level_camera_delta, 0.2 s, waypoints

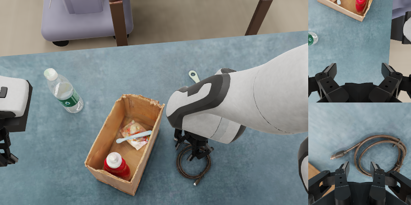R 100 836 279, -28 92 -27, 69 0 -72, 42. L -302 559 211, -1 100 -3, 8 -3 -100, 85. Camera 866, 0 88 48, 100 0 0

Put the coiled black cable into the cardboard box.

R498504505500500500460 L499500501
